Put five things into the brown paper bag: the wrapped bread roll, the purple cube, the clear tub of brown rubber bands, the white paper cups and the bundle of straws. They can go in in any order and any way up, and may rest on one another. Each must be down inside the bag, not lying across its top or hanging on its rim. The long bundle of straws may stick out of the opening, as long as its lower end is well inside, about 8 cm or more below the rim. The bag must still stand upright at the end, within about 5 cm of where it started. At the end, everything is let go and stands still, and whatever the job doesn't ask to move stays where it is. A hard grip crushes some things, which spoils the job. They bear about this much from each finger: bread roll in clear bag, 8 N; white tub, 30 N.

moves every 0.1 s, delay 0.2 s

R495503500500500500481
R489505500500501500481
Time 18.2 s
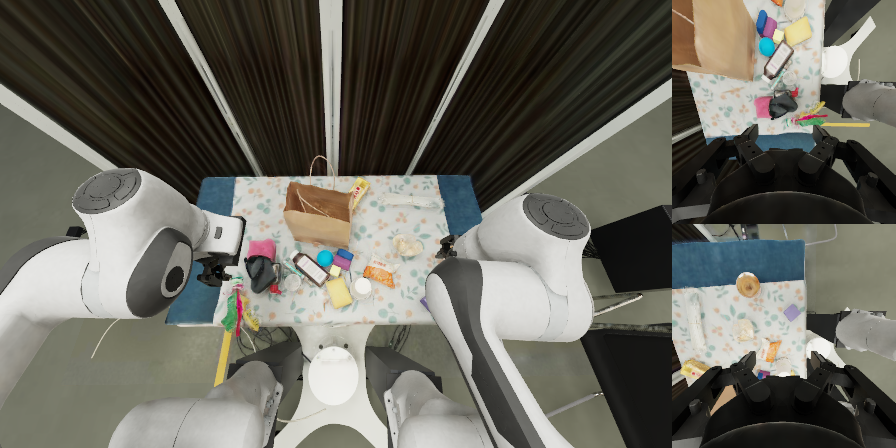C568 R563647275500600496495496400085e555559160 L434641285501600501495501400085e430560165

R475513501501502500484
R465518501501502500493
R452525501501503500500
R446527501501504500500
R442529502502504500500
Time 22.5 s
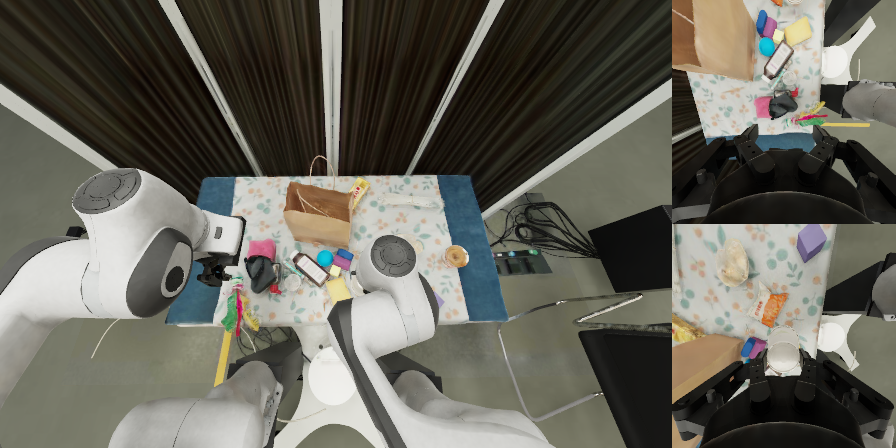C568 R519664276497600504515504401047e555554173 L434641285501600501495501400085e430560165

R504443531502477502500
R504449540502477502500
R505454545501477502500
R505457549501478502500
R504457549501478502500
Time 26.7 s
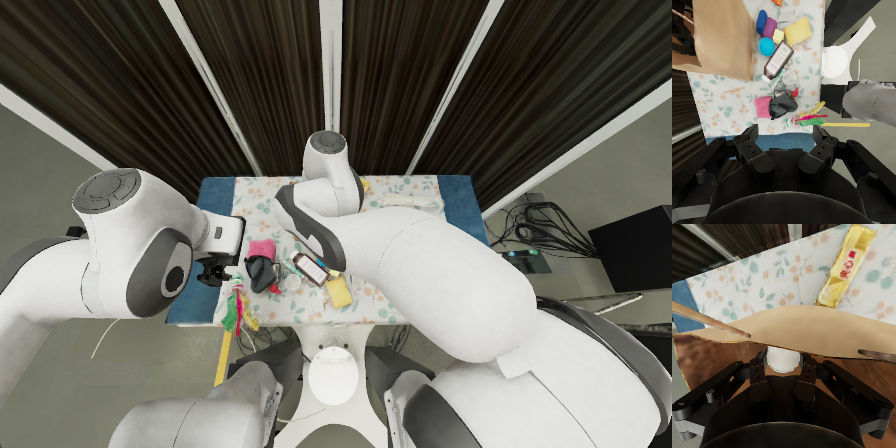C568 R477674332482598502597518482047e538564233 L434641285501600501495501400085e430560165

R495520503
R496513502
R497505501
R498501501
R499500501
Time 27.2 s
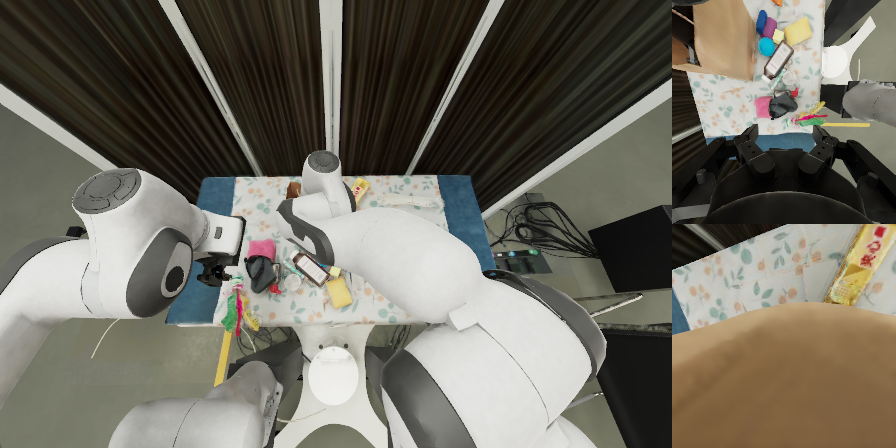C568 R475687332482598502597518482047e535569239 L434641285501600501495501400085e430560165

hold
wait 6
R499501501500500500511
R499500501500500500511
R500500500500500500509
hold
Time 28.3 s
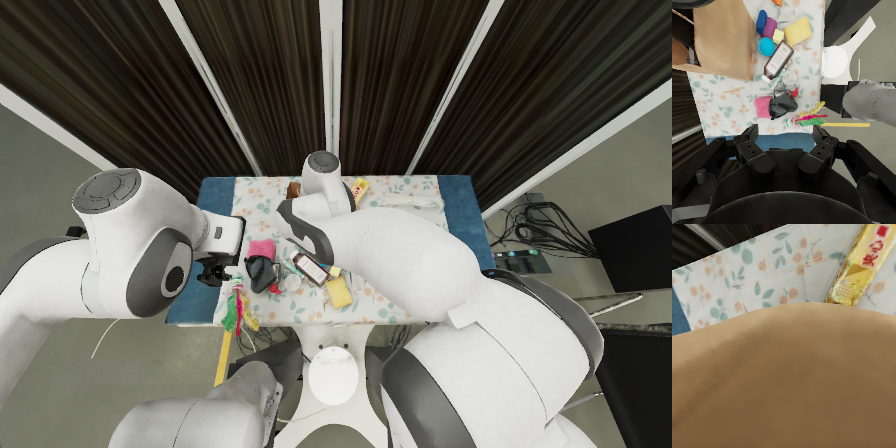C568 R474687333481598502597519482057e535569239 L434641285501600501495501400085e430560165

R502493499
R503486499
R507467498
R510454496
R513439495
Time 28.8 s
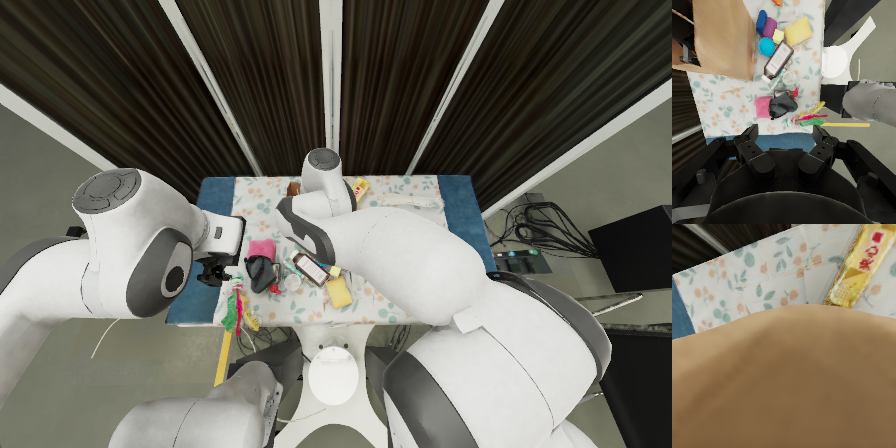C568 R475682333481598503597519482058e537566236 L434641285501600501495501400085e430560165

R514434495
R515432496499505499500
R516434496498511499500
R527449493498518498500
R538463490497523498500
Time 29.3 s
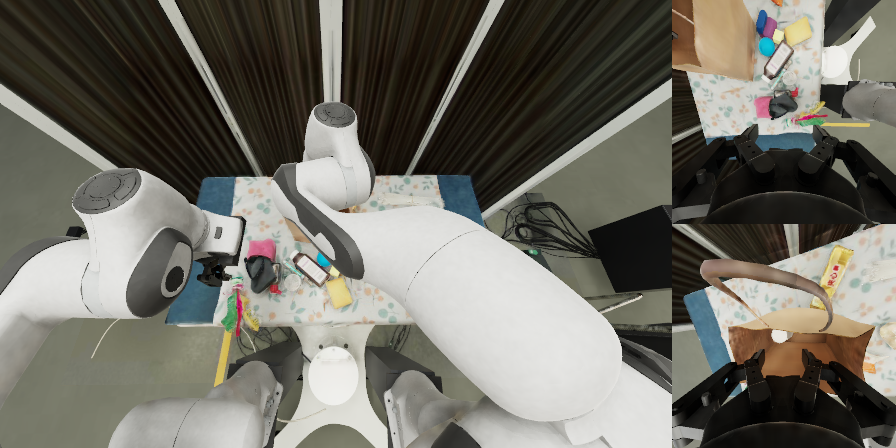C568 R481651332481598503595519477058e543559224 L434641285501600501495501400085e430560165

R556486486497525497500
R565497483497525498500
R570506482497525498500
R568508482498525498500
R565515483498525498500
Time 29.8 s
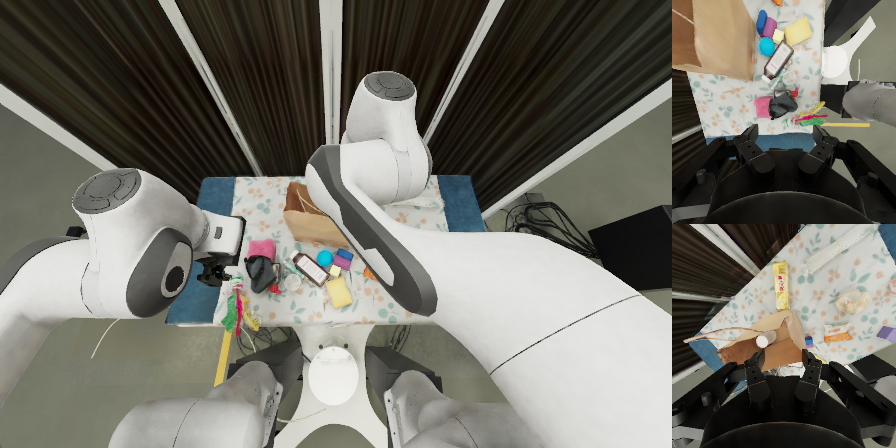C568 R511638326486599505574514434058e552553209 L434641285501600501495501400085e430560165

R563523484498525498500
R561531485498524498500
R558535486498524498500
R556536486498525498500
R557536486497524498500
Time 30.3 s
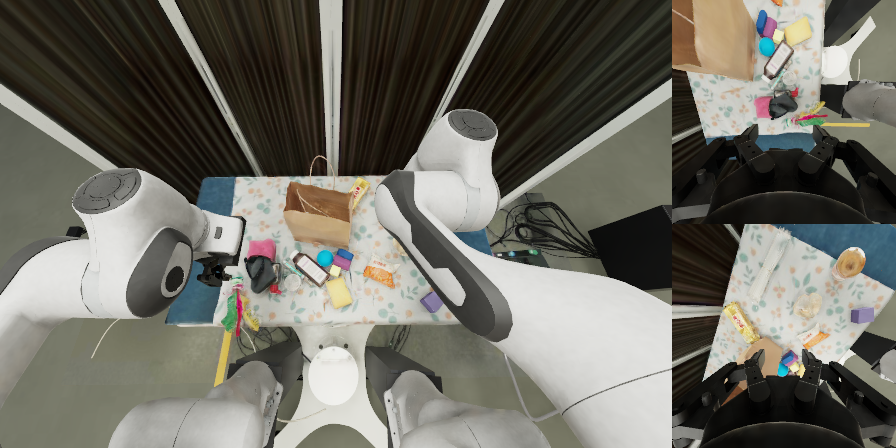C568 R544651318491599505537508407058e557552201 L434641285501600501495501400085e430560165

R558535487497524498500
R558536488498524498500
R557537487498524498500
R556537486498524498500
R552537489497524498500
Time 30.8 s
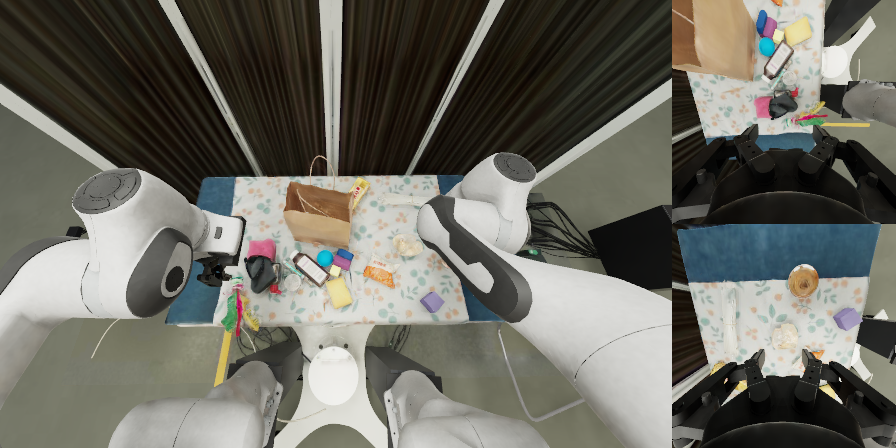C568 R572668312495600504496503400058e560552204 L434641285501600501495501400085e430560165

R547537491497523498500
R529536494498518499500
R516534498499515499500
R503524500499510499500
R501516500499505499500
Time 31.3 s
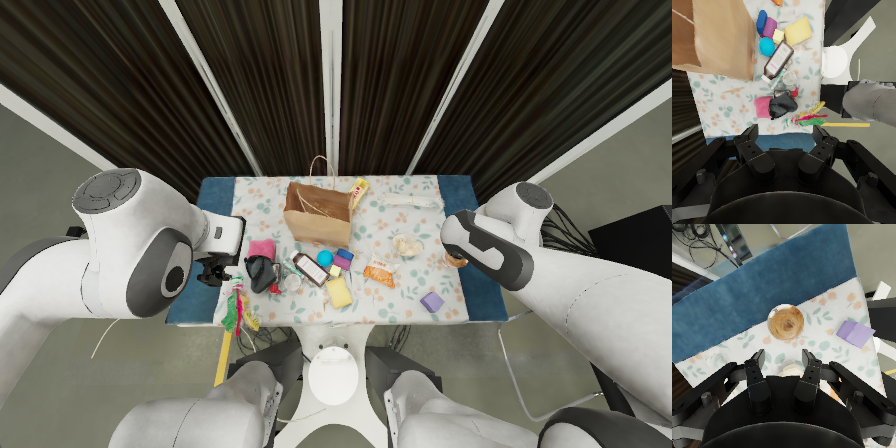C568 R595687307499600500457500410058e563555216 L434641285501600501495501400085e430560165

R500504500
hold
hold
hold
R500505499500501500527
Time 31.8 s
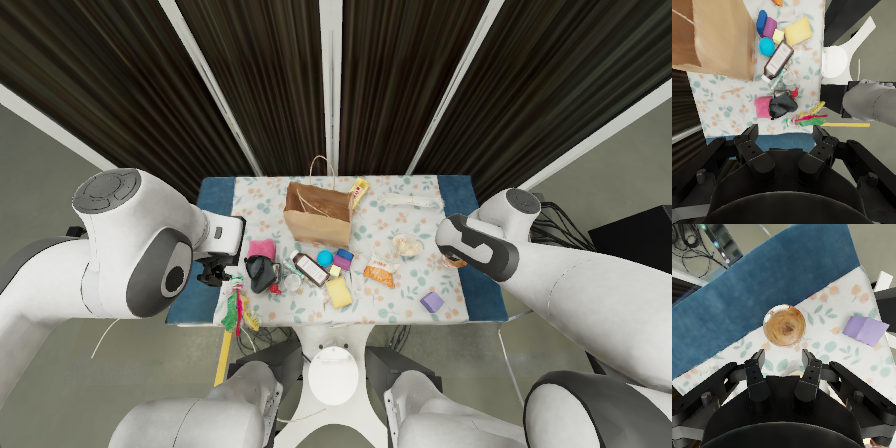C568 R596693307499600500451499413058e564557222 L434641285501600501495501400085e430560165

R500510499500501500527
R499522500500500500524
R499530501500500500515
R505526497501500500507
R512517494
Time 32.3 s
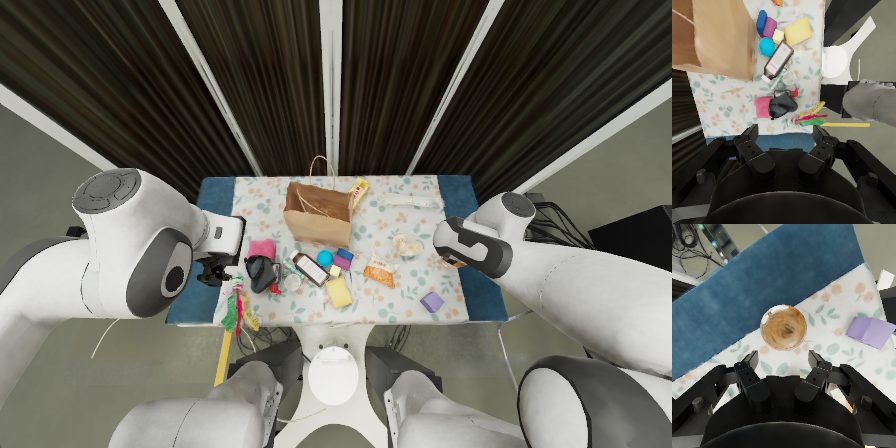C568 R596700306499600499450499413085e565558225 L434641285501600501495501400085e430560165

R518504490
R518500489
R513499492
R508499494
R502500497
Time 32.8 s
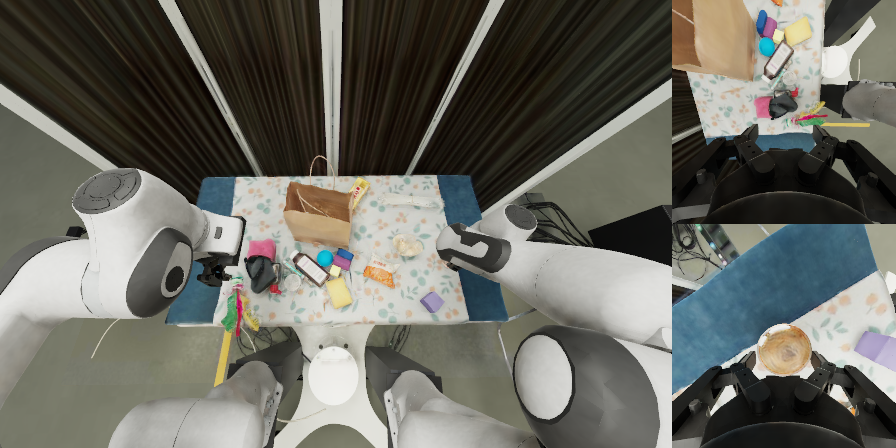C568 R603705302499600500450500413085e567560229 L434641285501600501495501400085e430560165

hold
hold
hold
hold
R500499500500500500460
R500499500500500500460
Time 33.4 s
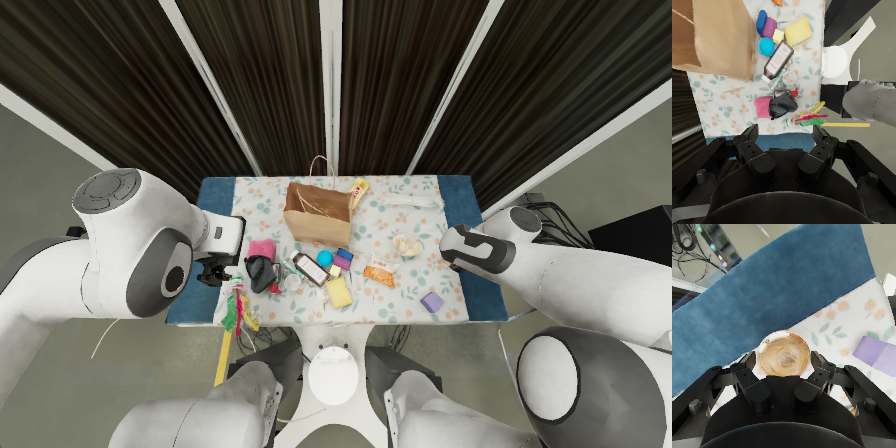C568 R604704301499600500450500413085e567560229 L434641285501600501495501400085e430560165

R500500500500500500460
R500501499499500500460
R500494500499500500460
R500488500499500500460
R500473500500494500490
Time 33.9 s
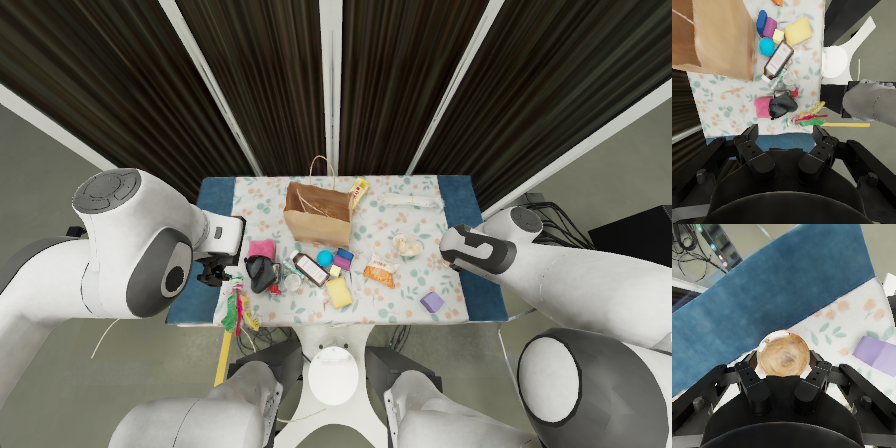C568 R604704301499600500451499413076e567559226 L434641285501600501495501400085e430560165

R500464500500489500490
R495449500500483500490
R490440501499478500490
R476439505499476500490
R466445508499475500490
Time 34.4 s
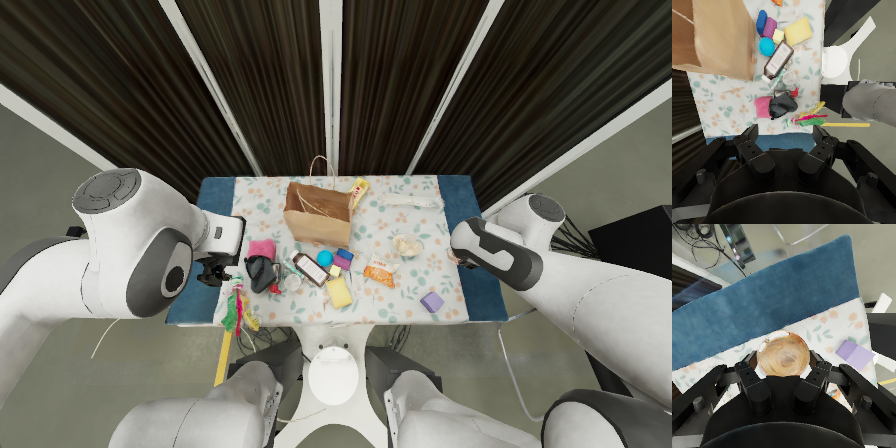C568 R603686302499600500469500405076e565555215 L434641285501600501495501400085e430560165

R454458512499476500490
R449463513499478500490
R446466514499478500490
R445466514500479500490
R446467514500479500490
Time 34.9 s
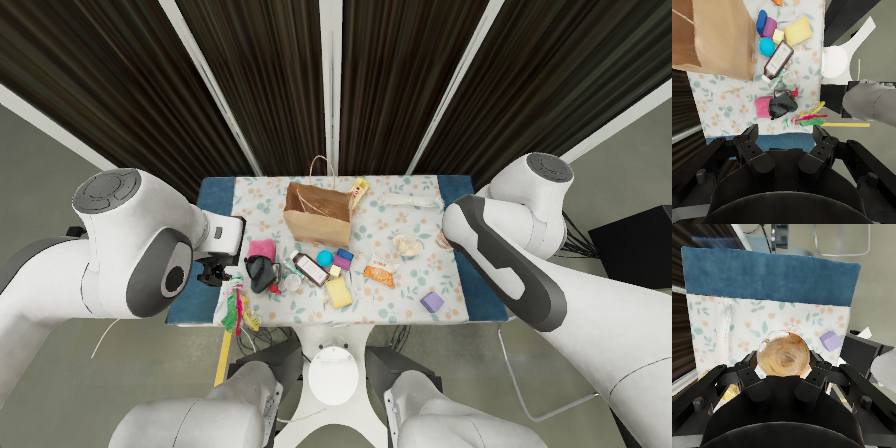C568 R578660309499600500519500402076e560552199 L434641285501600501495501400085e430560165

R446467514499478500490
R446467514499478500490
R446467515499479500490
R446468515499479500490
R445468516499479500490
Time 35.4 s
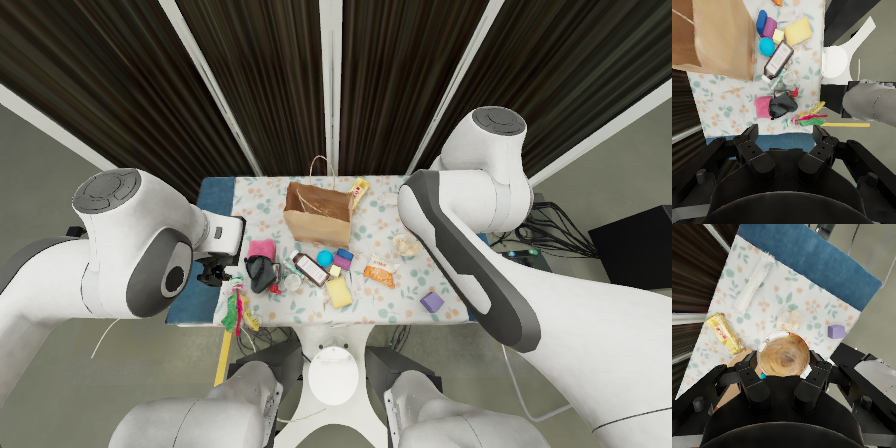C568 R548642316500600500557500418076e557552199 L434641285501600501495501400085e430560165

R443473517499478500490
R442478516499477499490
R439490516499478499490
R438497516500478500490
R443503515500480500490
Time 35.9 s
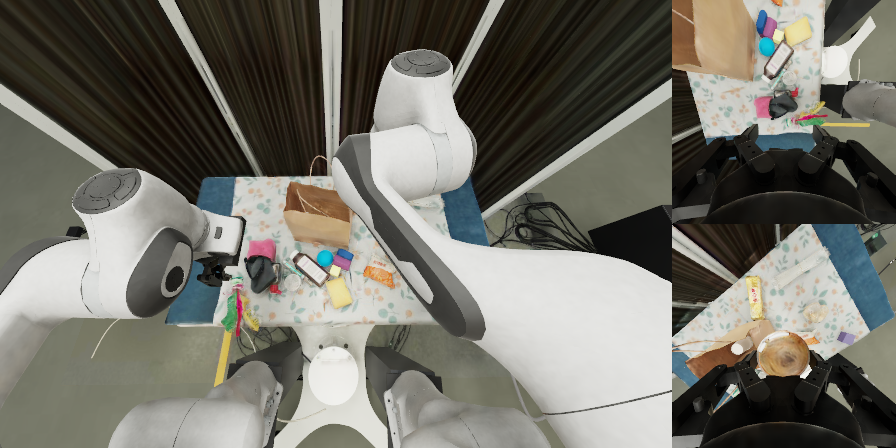C568 R516630323500600499586500449076e552553208 L434641285501600501495501400085e430560165

R447505515500482499490
R459503513500486499490
R466503510499489499490
R481501506499492500490
R488500504500495499490
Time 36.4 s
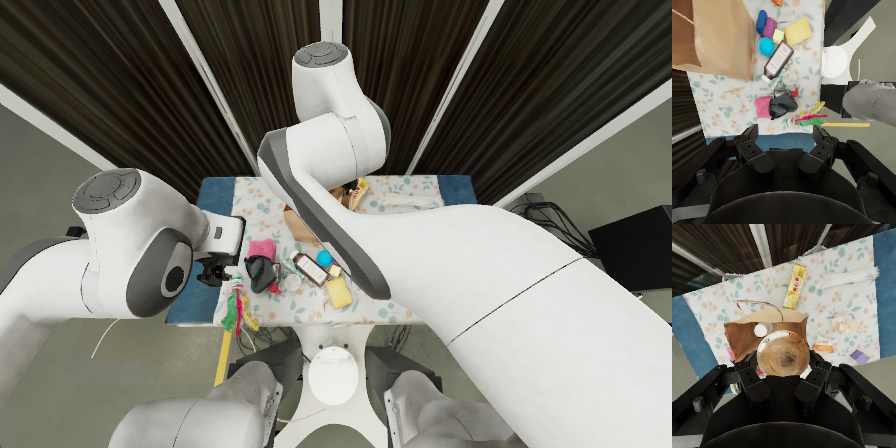C568 R490633329500600499597500478076e545557220 L434641285501600501495501400085e430560165

R496499502
hold
hold
hold
hold
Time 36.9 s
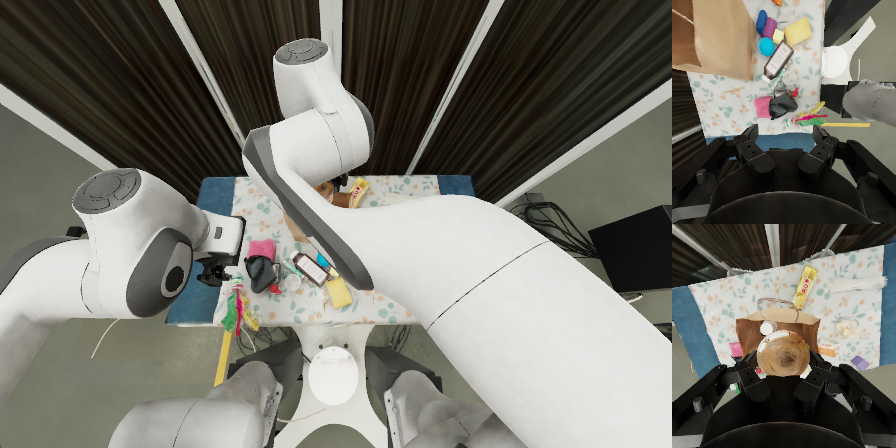C568 R486632330500600499598499482076e543558223 L434641285501600501495501400085e430560165

hold
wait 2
R502506500
R504511500
R504521500
R502526500
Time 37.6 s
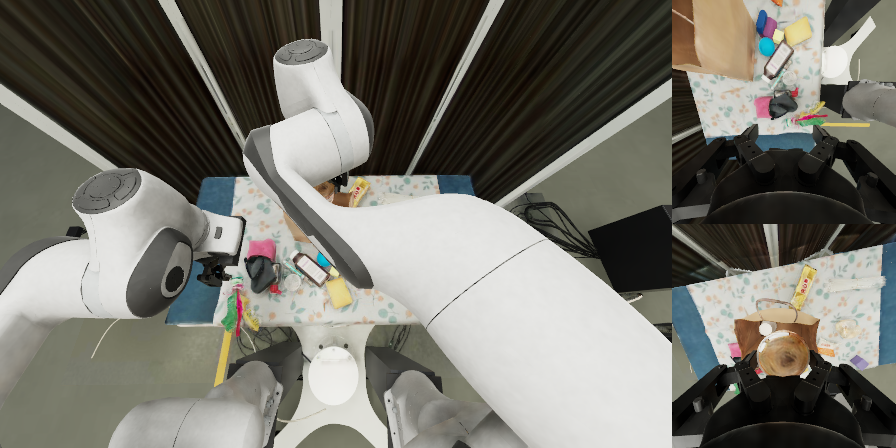C568 R487634330501600499598499482076e543558223 L434641285501600501495501400085e430560165

R500531500
R500532500
R500540500
R500548500
R500555501
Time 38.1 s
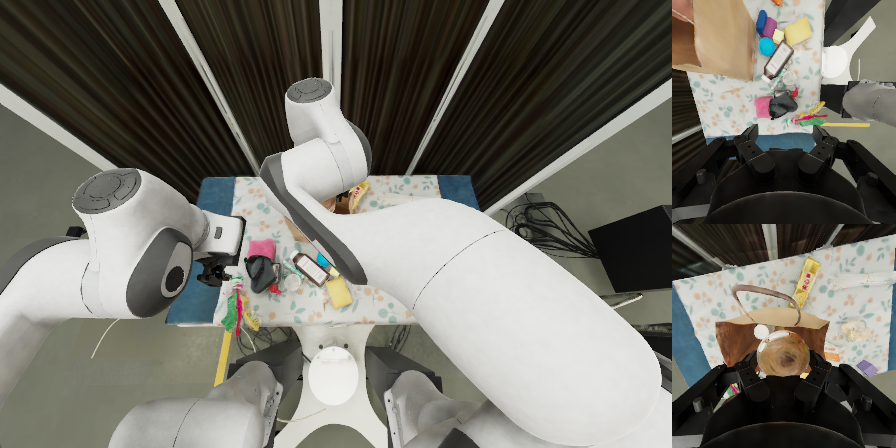C568 R488648329501600499598499482076e543559226 L434641285501600501495501400085e430560165

R500556501
R500553501
R501551501
R500543501
R500536501
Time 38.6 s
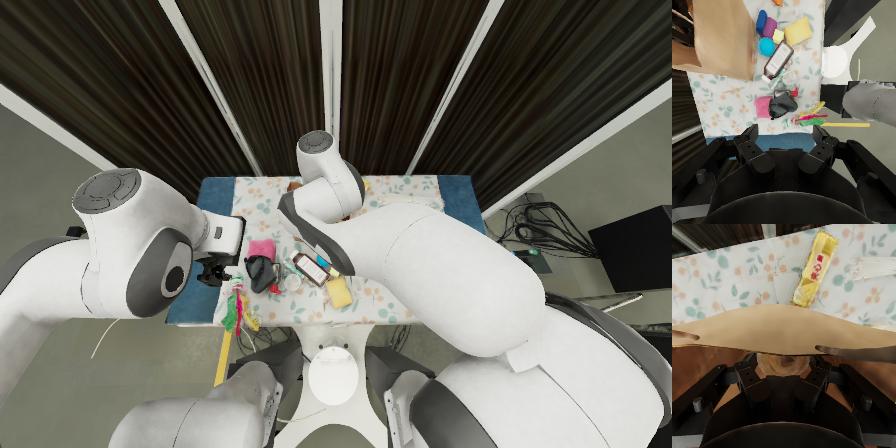C568 R488679329501600498598499482076e540564234 L434641285501600501495501400085e430560165

R500521500
R500513500
R500504500
hold
hold
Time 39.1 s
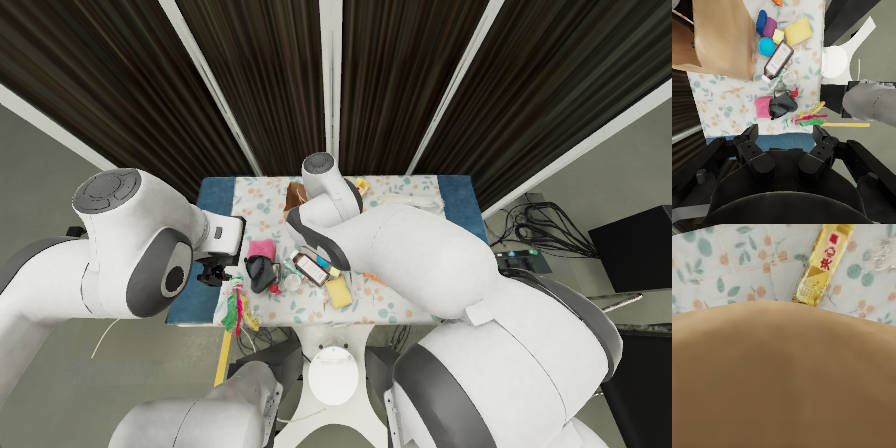C568 R488690329501600499598499482076e538568240 L434641285501600501495501400085e430560165

hold
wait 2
R501500499500500500514
R501500499500500500508
R500499500500500500508
hold
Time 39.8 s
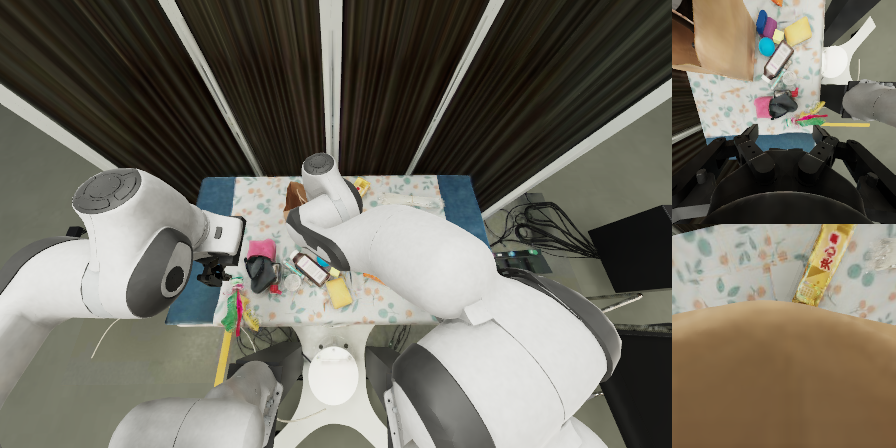C568 R488691329501600499598499482079e538568240 L434641285501600501495501400085e430560165

R500494500
R500488500
R497470500
R493457500
R492442499
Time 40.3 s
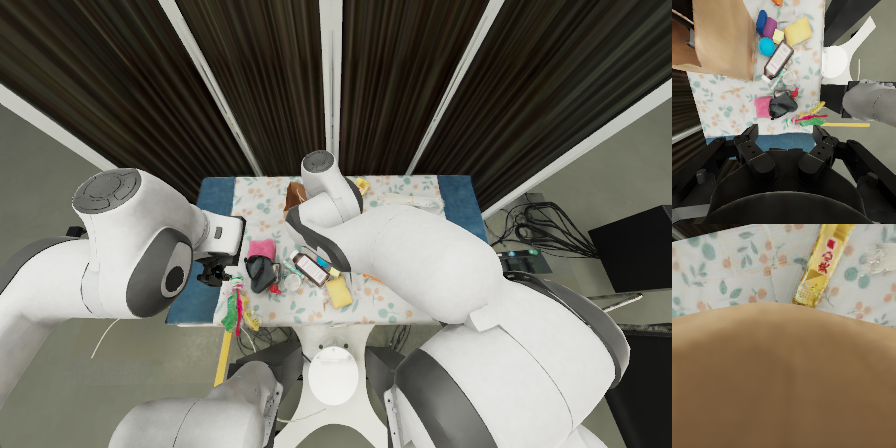C568 R488687330501600500598499482084e539567238 L434641285501600501495501400085e430560165

R495436499
R498434499499499501500
R499436499499498501500
R507446496498494500500
R514453494498491500500
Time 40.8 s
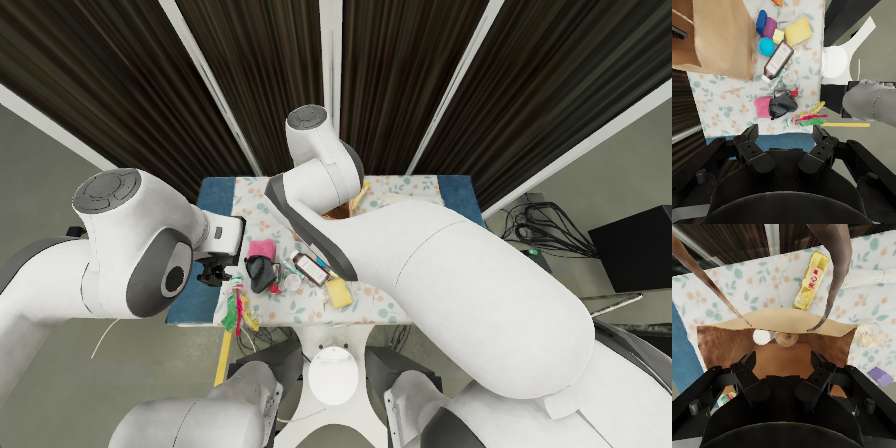C568 R485652330500600500599500483084e543560226 L434641285501600501495501400085e430560165

R533473487499490501500
R547487481500490501500
R559502474499489500500
R559504474500489501500
R557510471500489501500
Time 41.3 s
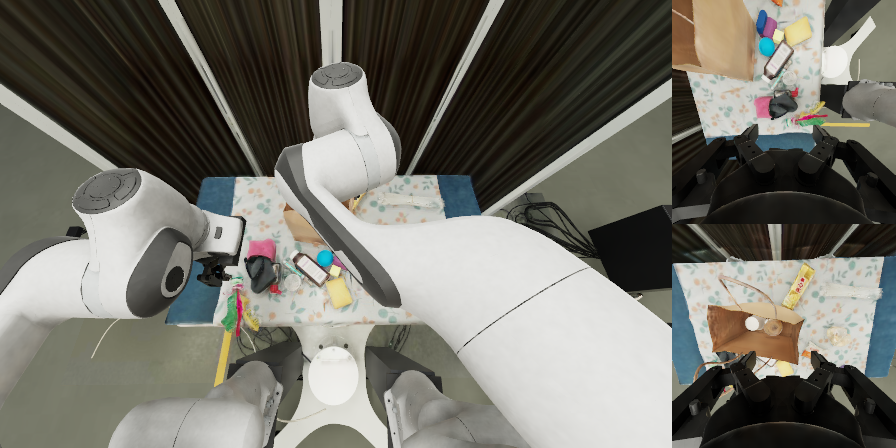C568 R504638323501600499600499501084e549555213 L434641285501600501495501400085e430560165

R557515468500489501500
R550524464500489501500
R545529463501490501500
R542534460501490501500
R542535460500489500500
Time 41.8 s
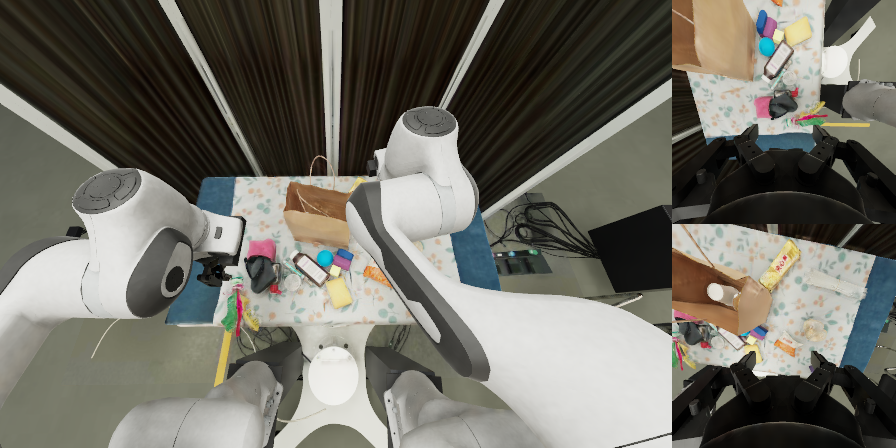C568 R533647306501600499598500520084e556552193 L434641285501600501495501400085e430560165

R542534461500489500500
R542534462501490500500
R542534460501490500500
R542534460501489500500
R542533461500489500500
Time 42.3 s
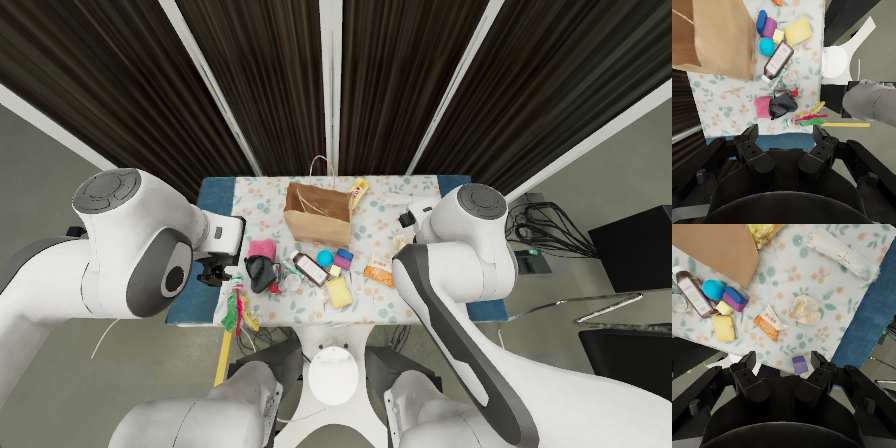C568 R552663287501600499593500537084e560553178 L434641285501600501495501400085e430560165

R543534461500490500500
R539535465501490500500
R534536470501490500500
R521534482501492500500
R512533491500494500500
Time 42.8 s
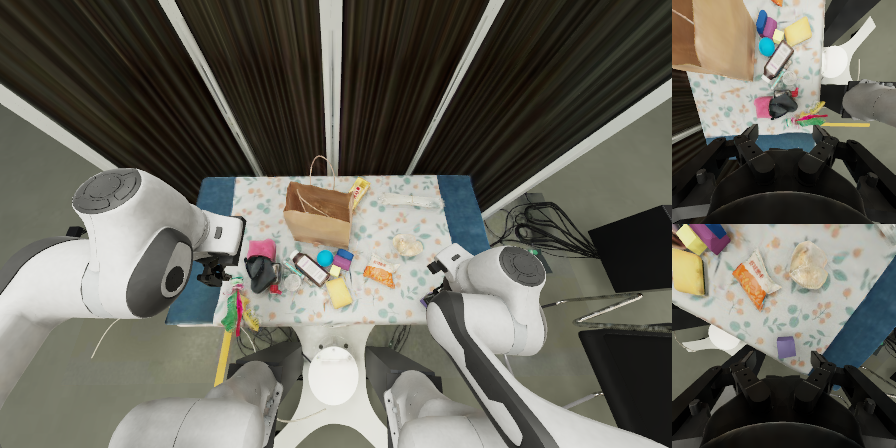C568 R575683266501600500583500556084e562555170 L434641285501600501495501400085e430560165

R505524499500496500500
R503516500
R501504501
hold
hold
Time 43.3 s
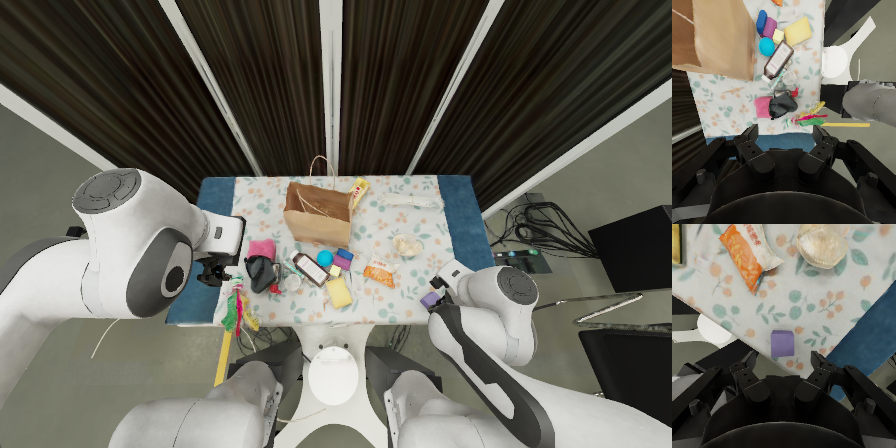C568 R578693264501600500580500560084e563553179 L434641285501600501495501400085e430560165

hold
hold
R500504500500498500483
R500509499500498500483
R499520499500499500486
R499527500500499500495
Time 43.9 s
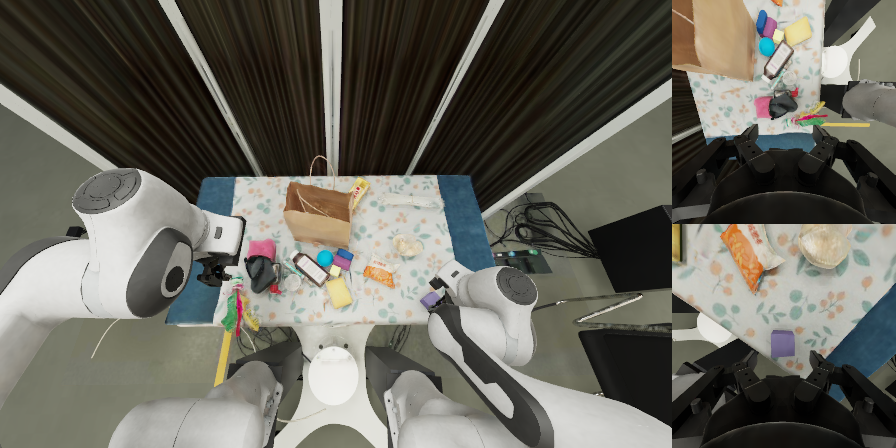C568 R578695263501600500579500562073e563553183 L434641285501600501495501400085e430560165

R499528501
R500525501
R500515502
R501510501
R500503501
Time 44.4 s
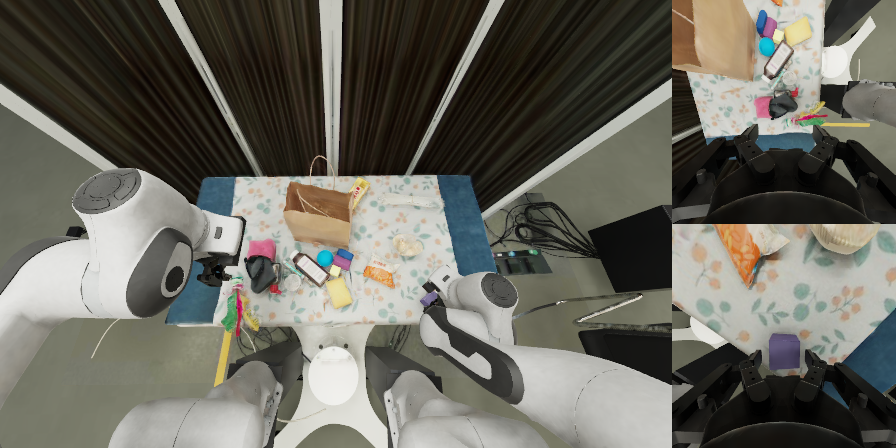C568 R577707263501600500578500562067e565552198 L434641285501600501495501400085e430560165

R500502501
R500501501
hold
hold
hold
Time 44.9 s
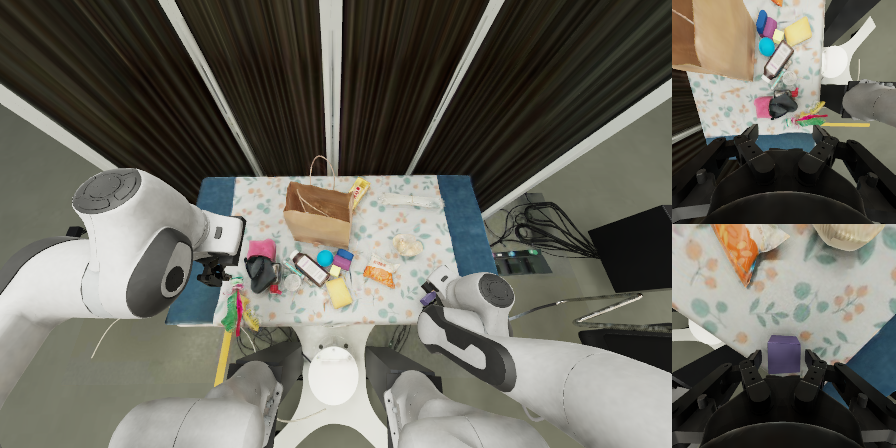C568 R577708263501600500578500562067e565552202 L434641285501600501495501400085e430560165

hold
R500500500500500500460
R500500500500500500460
R500500500500500500460
R500500500500500500460
R500494500500500500460
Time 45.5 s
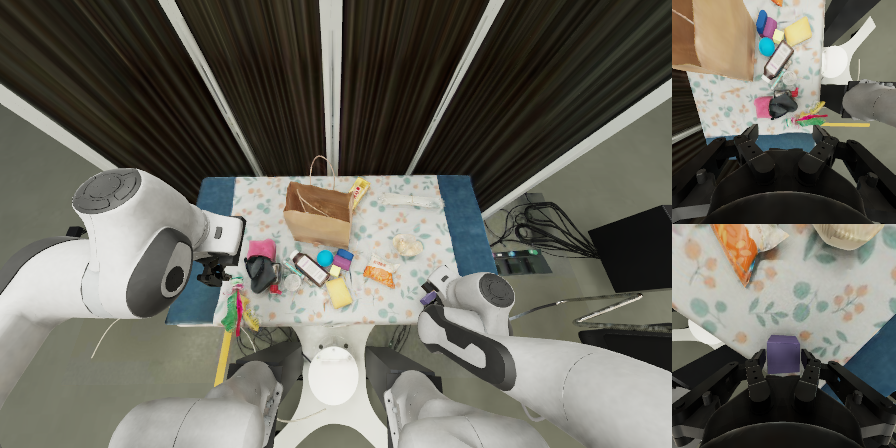C568 R578708263501600500578500562051e565552202 L434641285501600501495501400085e430560165

R500488500500500500460
R500473500500502500460
R500463499499505500460
R496448501499508500490
R493440504499510499490
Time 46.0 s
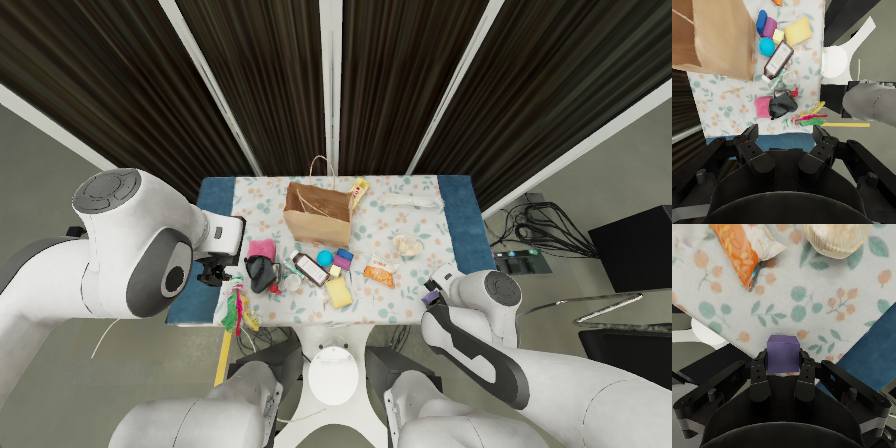C568 R577701264500600500579500561043e564553191 L434641285501600501495501400085e430560165

R483439514500511499490
R475444521499511500490
R465455531499511500490
R462460535499511500490
R460465537499510499490
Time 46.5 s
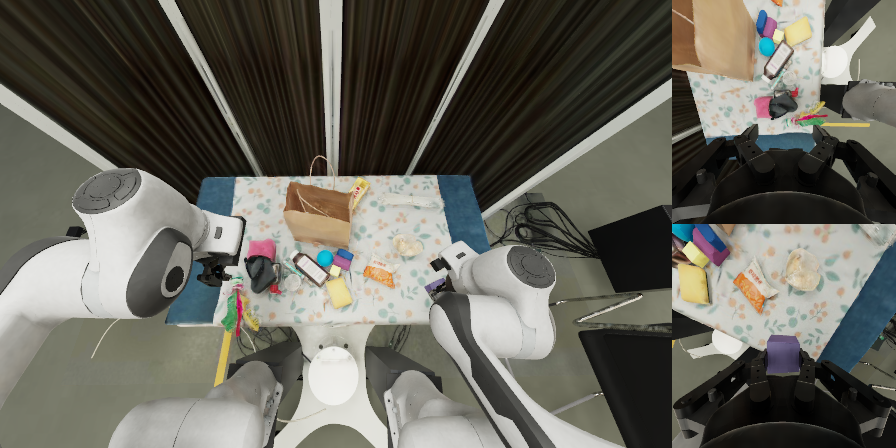C568 R569672271500600501589500545043e562557165 L434641285501600501495501400085e430560165

R460466538498510500490
R461465539499511500490
R461466539499511500490
R461466538499510499490
R459465538499510499490
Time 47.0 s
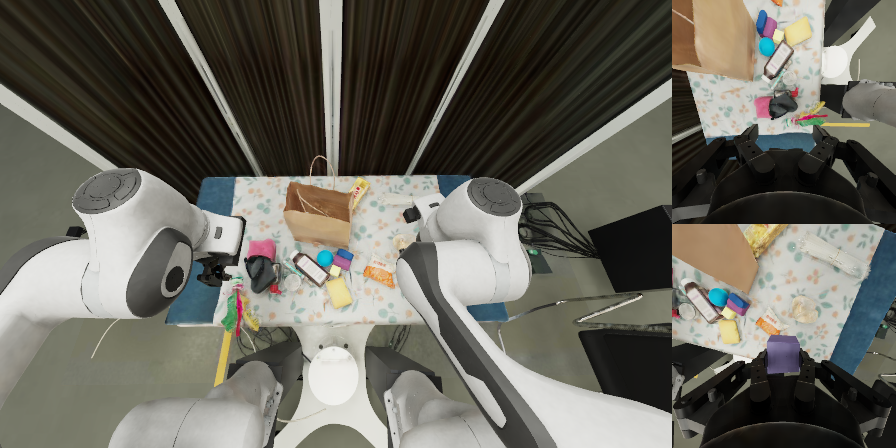C568 R546652293500600500597500525043e560553179 L434641285501600501495501400085e430560165

R460466539499511499490
R459467538499511500490
R454475536499511500490
R449482533499511500490
R443494528499511499490
